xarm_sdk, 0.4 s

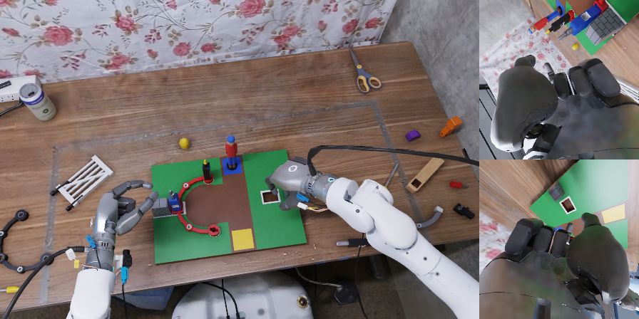R 440 -122 129, 0 -3 -100, -97 -24 1, 26, tips -67 -147 225, -64 -182 227, -24 -140 128, -9 -151 127, 10 -155 115. L 476 180 220, 34 -91 -23, 79 41 -45, 23, tips -65 156 207, -65 188 207, -31 151 116, -11 156 108, 6 158 101. Camera 112 38 1037, 45 -8 -89, -17 -98 0
right.set_servo_cartesian([439.8, -122.0, 128.7, 179.3, -1.8, -76.3])
right.set_gripper_position(232)
right.move_thumb(-67.4, -146.7, 224.5)
right.move_index(-63.6, -181.6, 226.7)
right.move_middle(-23.8, -140.1, 127.6)
right.move_ring(-8.9, -151.2, 126.9)
right.move_little(10.0, -154.8, 115.2)
left.set_servo_cartesian([475.8, 180.1, 220.2, -116.9, 59.6, 176.6])
left.set_gripper_position(205)
left.move_thumb(-65.3, 156.5, 206.9)
left.move_index(-64.6, 187.8, 207.5)
left.move_middle(-30.5, 151.2, 115.5)
left.move_ring(-10.7, 155.9, 108.2)
left.move_little(5.9, 158.2, 101.2)

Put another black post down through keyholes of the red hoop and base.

right.set_servo_cartesian([377.7, -234.4, 98.8, 178.0, 1.7, -90.4])
right.set_gripper_position(260)
right.move_thumb(-67.0, -147.5, 224.3)
right.move_index(-63.6, -181.5, 226.7)
left.set_servo_cartesian([475.8, 179.8, 220.3, -116.9, 59.6, 176.6])
left.set_gripper_position(211)
left.move_thumb(-65.3, 156.8, 206.8)
left.move_index(-64.6, 187.6, 207.4)
left.move_ring(-10.8, 155.9, 108.1)
